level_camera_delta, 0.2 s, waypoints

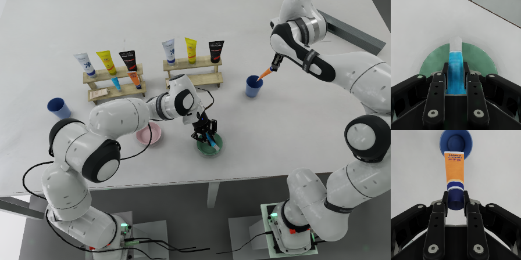R 333 898 753, 3 100 -2, 48 0 88, 25. L 49 1091 483, 40 79 -47, -77 2 -63, 23. Camera 1143, -2 89 45, 100 2 0

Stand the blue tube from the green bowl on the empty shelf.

R500500500500500500475 L495464499499499503478
